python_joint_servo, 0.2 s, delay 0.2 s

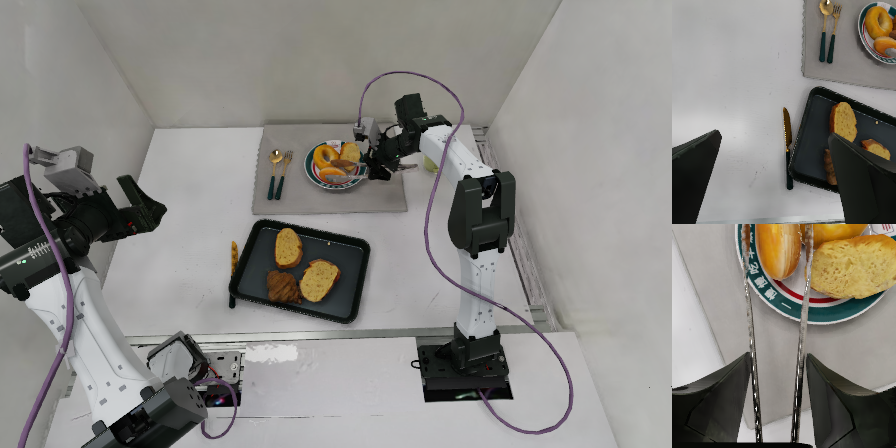R joints 12 127 112 -47 -34 -53, 499 -131 117, 26 62 -73, 95 -31 8, 46. L joints 36 54 69 -53 38 7, 249 362 310, 86 -10 -49, 3 -97 26, 86. Camera -107 2 856, 50 -3 -87, -3 -100 1
right.servo_j([0.212, 2.220, 1.962, -0.813, -0.589, -0.931])
right.gripper.move(0.046)
left.servo_j([0.624, 0.944, 1.212, -0.919, 0.665, 0.118])
left.gripper.move(0.086)

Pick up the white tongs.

right.servo_j([0.149, 2.057, 1.815, -0.756, -0.618, -0.839])
right.gripper.move(0.042)
